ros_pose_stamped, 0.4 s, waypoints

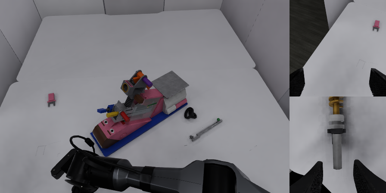R 194 182 64, 13 15 -98, 77 -64 0, 38. L 198 410 300, 62 37 -69, 48 -88 -5, 79. Camera 7 37 688, 63 -5 -77, -8 -100 0
right_pose: {position: {x: 0.1936, y: 0.1819, z: 0.0636}, orientation: {x: -0.900, y: -0.423, z: -0.092, w: 0.043}}
right_gripper: {position: 0.0380}
left_pose: {position: {x: 0.1980, y: 0.4099, z: 0.3004}, orientation: {x: -0.893, y: -0.218, z: -0.377, w: 0.118}}
left_gripper: {position: 0.0791}

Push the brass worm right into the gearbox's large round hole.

right_pose: {position: {x: 0.1983, y: 0.1880, z: 0.0493}, orientation: {x: -0.901, y: -0.421, z: -0.097, w: 0.048}}
right_gripper: {position: 0.0386}
left_pose: {position: {x: 0.1980, y: 0.4099, z: 0.3005}, orientation: {x: -0.893, y: -0.218, z: -0.377, w: 0.118}}
left_gripper: {position: 0.0802}
